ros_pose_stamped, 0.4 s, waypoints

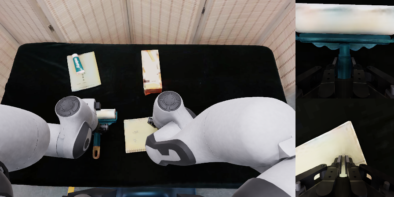R 355 -52 28, -1 1 -100, -24 -97 0, 7. L 322 234 30, 0 0 -100, 12 -99 0, 24. Camera 152 -9 867, 38 3 -92, 7 -100 -1
right_pose: {position: {x: 0.3546, y: -0.0518, z: 0.0275}, orientation: {x: -0.993, y: 0.121, z: 0.007, w: 0.003}}
right_gripper: {position: 0.0071}
left_pose: {position: {x: 0.3218, y: 0.2340, z: 0.0299}, orientation: {x: -0.998, y: -0.058, z: 0.002, w: 0.000}}
left_gripper: {position: 0.0245}

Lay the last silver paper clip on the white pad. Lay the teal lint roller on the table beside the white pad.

right_pose: {position: {x: 0.3552, y: -0.0526, z: 0.0311}, orientation: {x: -0.993, y: 0.118, z: -0.001, w: 0.000}}
right_gripper: {position: 0.0000}
left_pose: {position: {x: 0.3183, y: 0.2334, z: 0.0274}, orientation: {x: -0.998, y: -0.067, z: 0.005, w: 0.001}}
left_gripper: {position: 0.0001}
